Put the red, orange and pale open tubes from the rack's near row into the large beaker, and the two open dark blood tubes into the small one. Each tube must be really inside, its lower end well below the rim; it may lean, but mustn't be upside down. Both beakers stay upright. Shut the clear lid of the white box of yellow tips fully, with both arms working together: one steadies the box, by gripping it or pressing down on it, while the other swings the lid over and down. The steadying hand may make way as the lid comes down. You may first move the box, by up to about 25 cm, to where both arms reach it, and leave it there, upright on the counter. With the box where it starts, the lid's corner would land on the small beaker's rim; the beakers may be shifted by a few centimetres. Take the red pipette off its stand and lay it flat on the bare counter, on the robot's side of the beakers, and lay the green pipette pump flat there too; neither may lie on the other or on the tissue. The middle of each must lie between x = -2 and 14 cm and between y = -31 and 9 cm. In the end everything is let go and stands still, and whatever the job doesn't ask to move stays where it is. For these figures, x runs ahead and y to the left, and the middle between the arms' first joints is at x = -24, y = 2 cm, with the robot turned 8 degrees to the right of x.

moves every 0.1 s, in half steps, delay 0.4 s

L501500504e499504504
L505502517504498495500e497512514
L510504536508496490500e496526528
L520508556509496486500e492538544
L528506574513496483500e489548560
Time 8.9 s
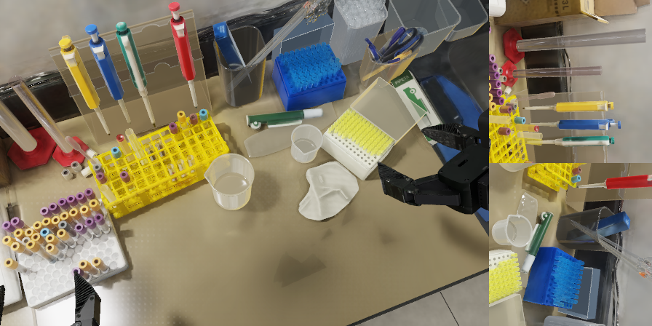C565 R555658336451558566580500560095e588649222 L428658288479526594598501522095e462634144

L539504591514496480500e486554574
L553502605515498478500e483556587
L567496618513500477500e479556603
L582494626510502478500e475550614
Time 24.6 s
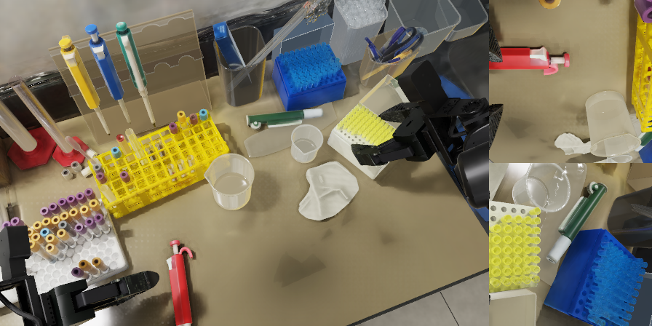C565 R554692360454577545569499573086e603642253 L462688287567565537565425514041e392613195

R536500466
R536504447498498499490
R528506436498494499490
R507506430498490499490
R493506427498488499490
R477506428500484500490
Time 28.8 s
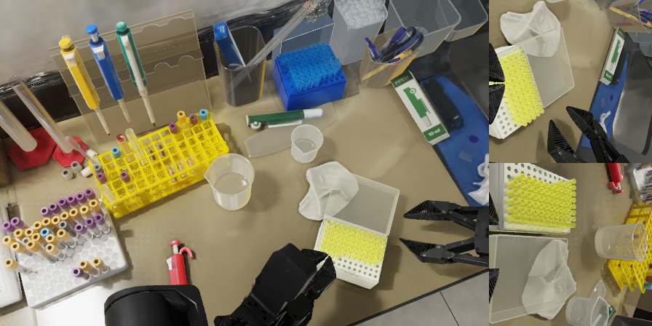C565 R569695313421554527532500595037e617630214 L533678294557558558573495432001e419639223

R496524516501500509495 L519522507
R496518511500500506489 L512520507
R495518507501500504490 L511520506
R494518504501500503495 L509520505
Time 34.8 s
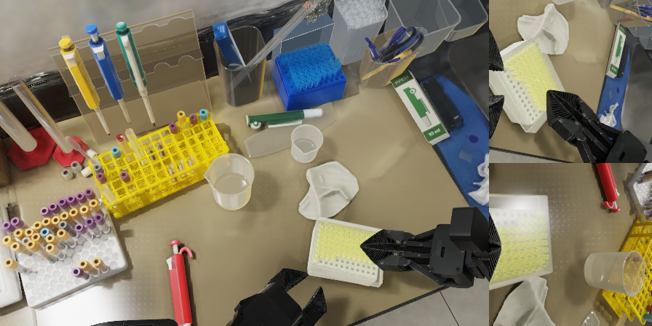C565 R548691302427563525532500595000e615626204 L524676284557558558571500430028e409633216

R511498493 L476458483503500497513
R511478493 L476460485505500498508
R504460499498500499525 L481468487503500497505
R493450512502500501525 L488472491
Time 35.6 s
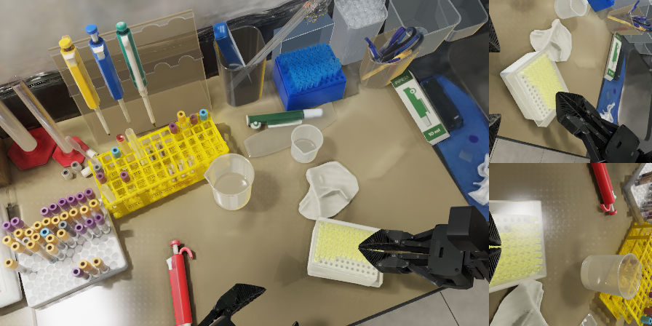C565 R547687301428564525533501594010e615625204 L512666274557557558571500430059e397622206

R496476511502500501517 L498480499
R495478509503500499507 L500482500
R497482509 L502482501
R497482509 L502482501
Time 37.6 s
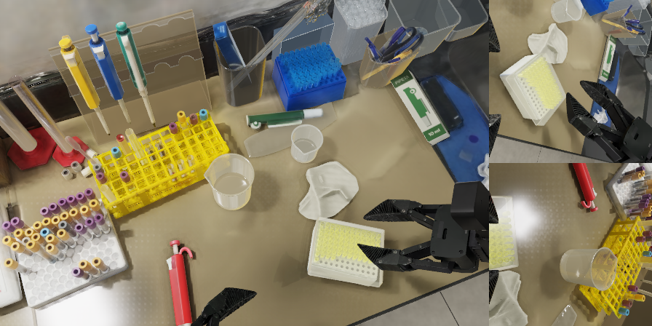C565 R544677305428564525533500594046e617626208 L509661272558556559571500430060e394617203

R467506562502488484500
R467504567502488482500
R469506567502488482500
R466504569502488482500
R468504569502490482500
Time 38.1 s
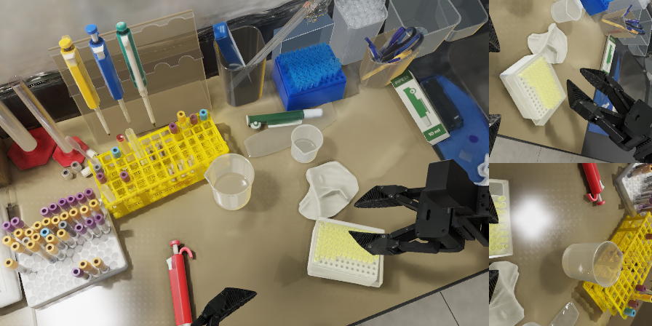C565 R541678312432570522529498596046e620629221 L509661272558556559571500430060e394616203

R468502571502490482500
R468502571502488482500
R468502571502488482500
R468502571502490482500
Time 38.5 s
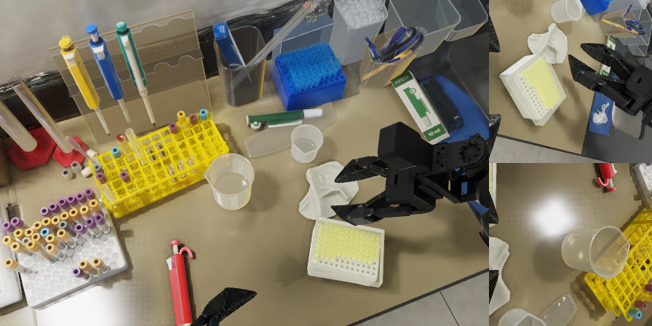C565 R535681323441579516521496598046e620629245 L509661272558556559571500430060e394616203

R466500569502490482500
R466500569502490482500
R466502570502490482500
R464502570502490482500
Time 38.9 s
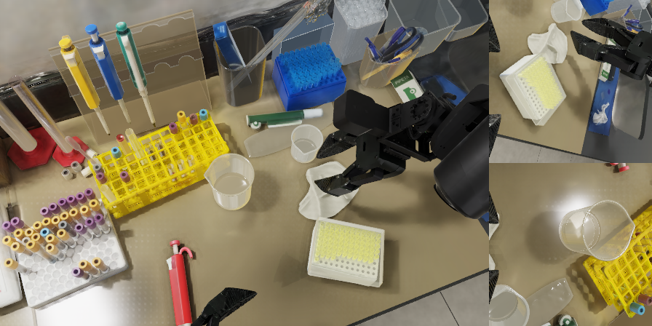C565 R529683336450586512513493599046e615627267 L509661272558556559571500430060e394616203

R463502567502488484500
R463500565500488483500
R467502567501490481500
R463502565502490482500
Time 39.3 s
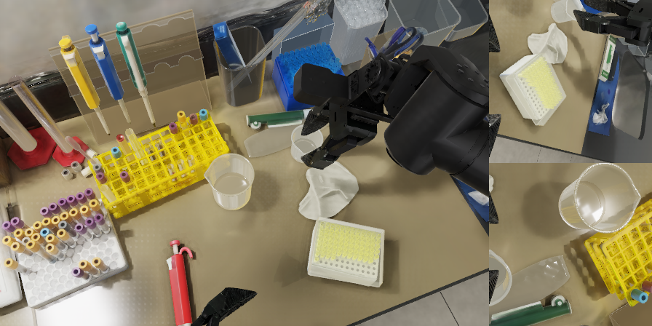C565 R524685348462592510506492600046e604623283 L509661272558556559571500430060e394616203

R474500542502494490500
R479500533501496492500
R483504534500494489500
R479504533500494489500
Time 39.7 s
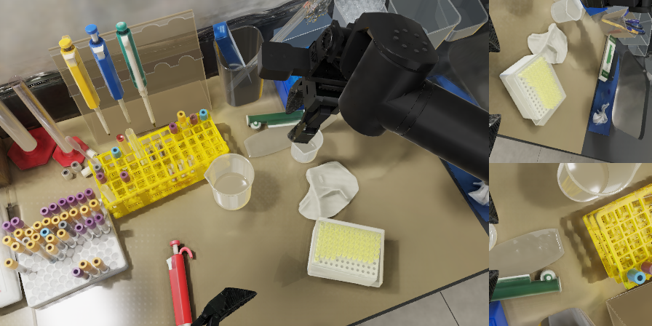C565 R519687359472596507498492600046e592620294 L509661272558556559571500430060e394616203

R484500526501496492500
R488500521500496494500
R489502517499496496500
R491502514499498496500
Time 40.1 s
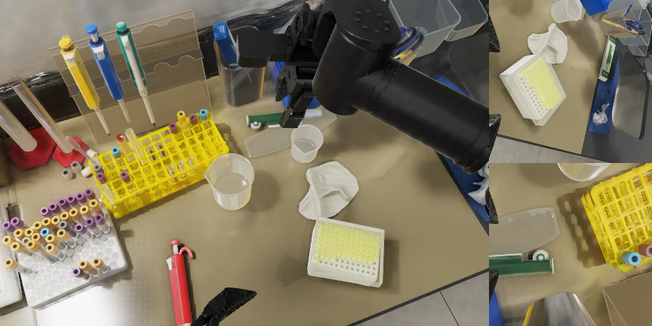C565 R515688368480598507492492599046e581616300 L509661272558556559571500430060e394616203

R494502511
R492502510499498496500
R494502511
R492502510499498496500
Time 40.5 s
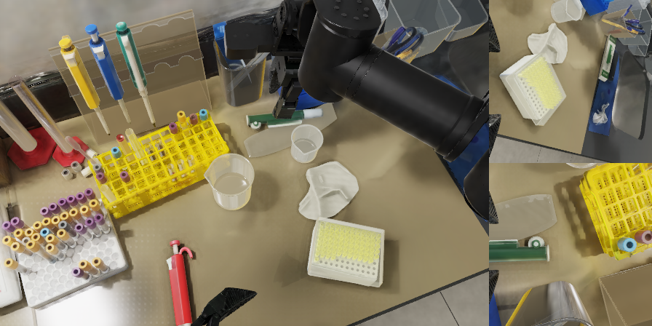C565 R513688372483598506490492599046e574614303 L509661272558556559571500430060e394616203

R495502509
R496500505
hold
hold
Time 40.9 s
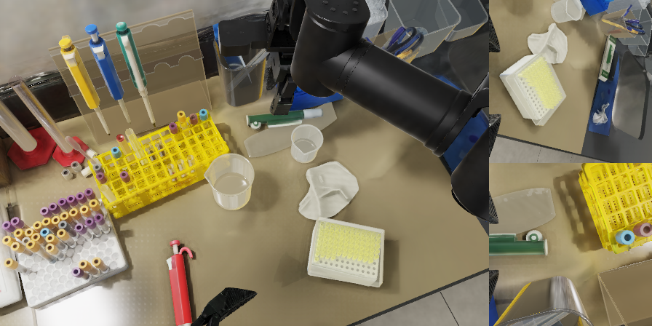C565 R512688374485599506489492599046e570613304 L509661272558556559571500430060e394616203

hold
hold
hold
hold
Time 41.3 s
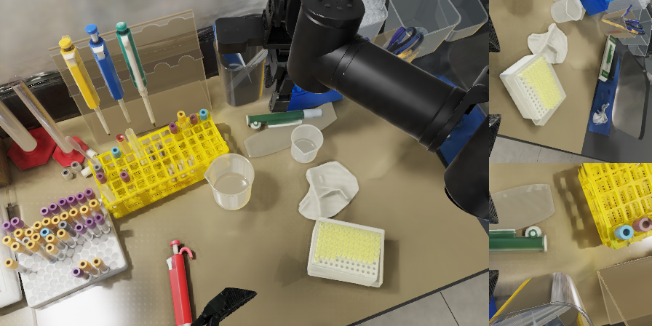C565 R511688375486599506489493599046e568613304 L509661272558556559571500430060e394616203

hold
R499524496
R498546493501502498500
R499564491
R498568493
R500562494
R500552494
R499542496
R499536497
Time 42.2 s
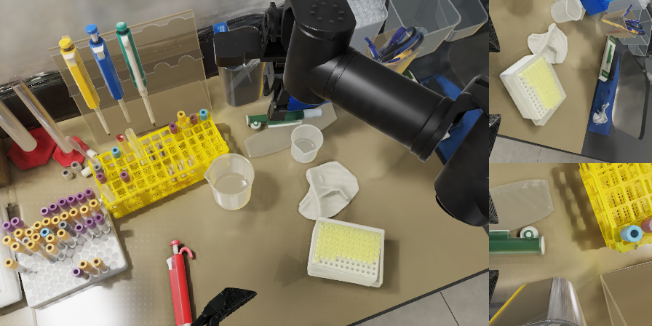C565 R511696375487599507489492599046e565615303 L509661272558556559571500430060e394616203

R499522497499502502469
R499508497499502502469
R500502500500502500475
R500500500500500500486
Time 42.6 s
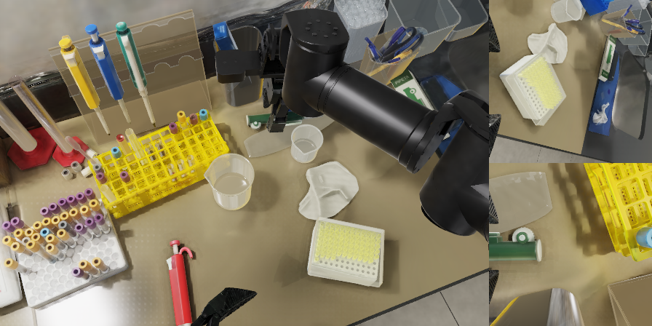C565 R511706374488599506489492599046e562618302 L509661272558556559571500430060e394616203

R500500500500500500486
R500500500500500500486
R500482500
R500462500
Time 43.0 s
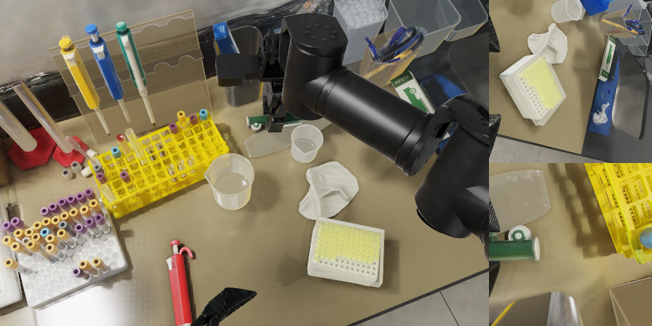C565 R511708374487599506489492599029e561618301 L509661272558556559571500430060e394616203

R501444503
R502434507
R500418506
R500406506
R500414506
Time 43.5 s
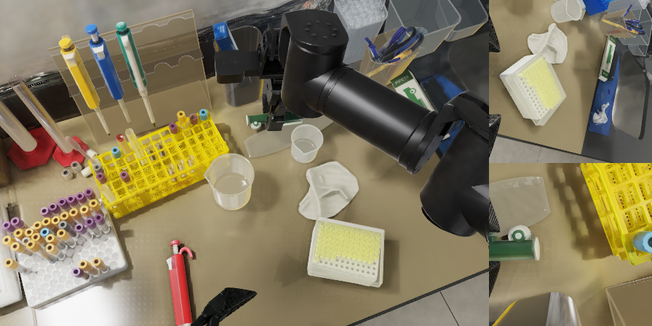C565 R511704373487599505489493599029e563617302 L509661272558556559571500430060e394616203

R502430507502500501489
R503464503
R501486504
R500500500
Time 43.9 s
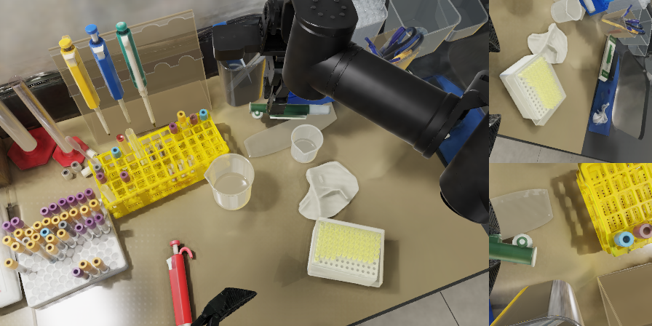C565 R510688373487599505489493599022e567613304 L509661272558556559571500430060e394616203

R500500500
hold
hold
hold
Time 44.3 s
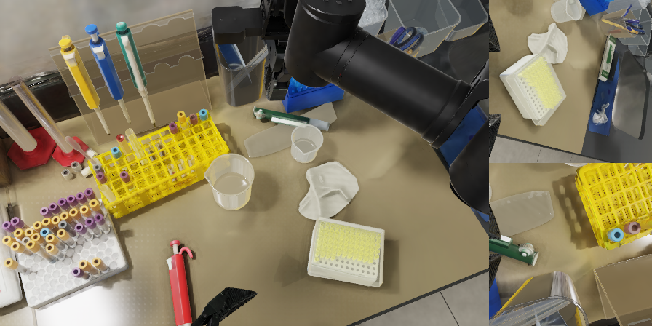C565 R511681374487599506489493599016e570611305 L509661272558556559571500430060e394616203

hold
R511504500499504508500
R522508497498508516500
R544518497495514524505
R553524494495518530505
R562526495494520534508
R563526491494520534506
R565526492494520534508
R558526492493518530506
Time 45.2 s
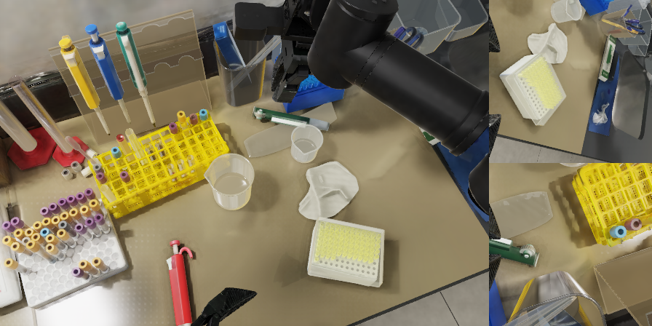C565 R514683374474596506497493600017e578614302 L509661272558556559571500430060e394616203

R544522495496512518500
R534518495496510516505
R529512496498510516500
R537514499497510514500
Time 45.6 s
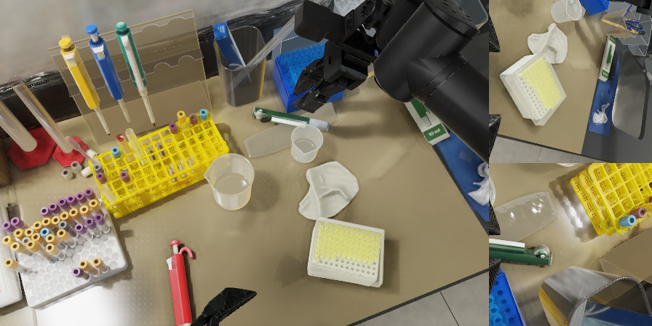C565 R524686373452588507510498599025e592620294 L509661272558556559571500430060e394616203

R529512498498508512500
R520508499498506510500
R517506500499506508500
R515506501500506506500
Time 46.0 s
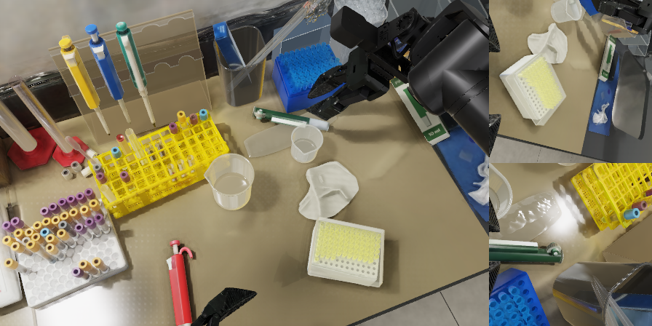C565 R530689372442581508517502599030e598623289 L509661272558556559571500430060e394616203

R515506501500506506500
R515506499500504506500
R517506500498504506500
R515504501498504506500
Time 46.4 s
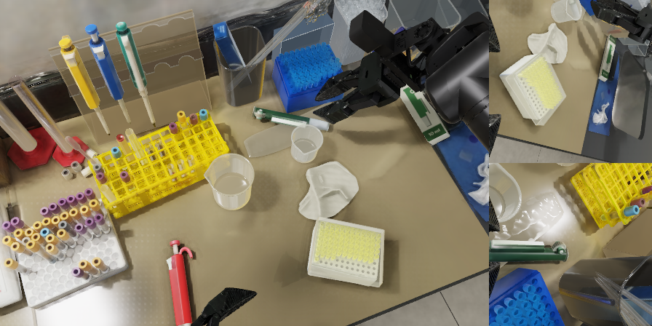C565 R533690372437577509520505598031e600625286 L509661272558556559571500430060e394616203

R508500503
R504500501
hold
hold
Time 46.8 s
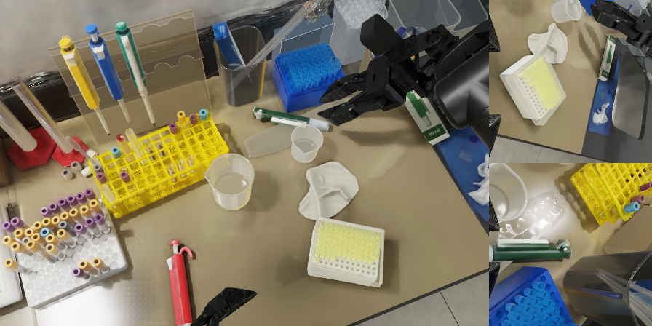C565 R536691372434575511523506597031e601625284 L509661272558556559571500430060e394616203

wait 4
R500520500500500500505
R500540500500500500505
R500554500
R498558499
R497548501
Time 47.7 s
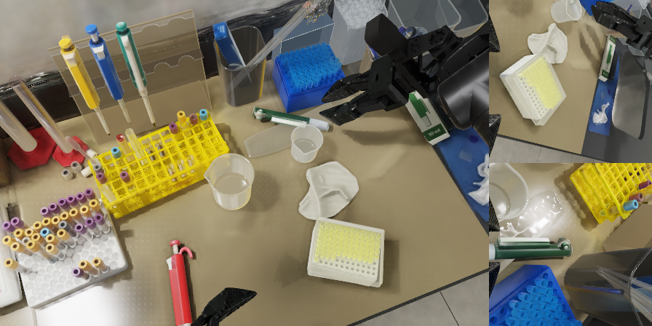C565 R536691372433574511523507597031e601626284 L509661272558556559571500430060e394616203

R496538501
R497530503
R497528503
R497516503501500498473
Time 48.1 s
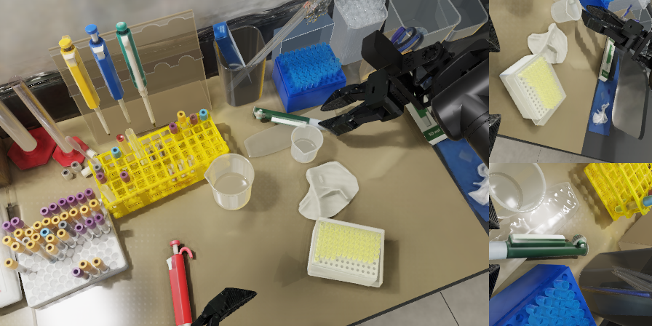C565 R537700372433574511523507597035e598628284 L509661272558556559571500430060e394616203

R497506501501500498473
R497500503503500499479
R497498501502500501488
R499500502500500500488
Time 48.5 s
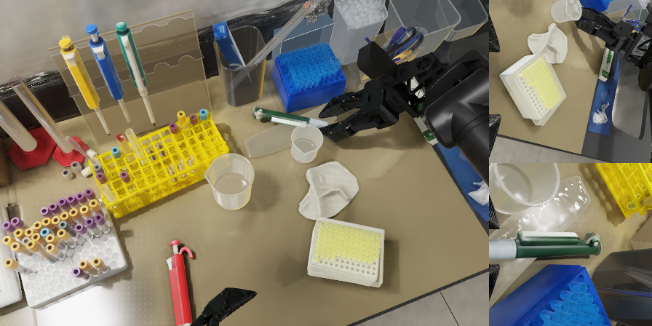C565 R537707372433574511523507597033e594629285 L509661272558556559571500430060e394616203

R499500502500500500488
R499480502
R498462499
R502442501
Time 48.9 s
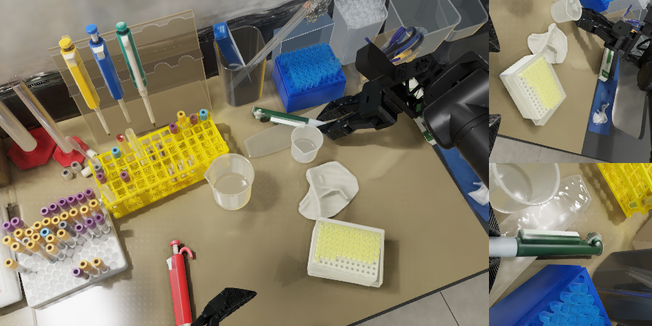C565 R537707372434574511523507597021e594629285 L509661272558556559571500430060e394616203

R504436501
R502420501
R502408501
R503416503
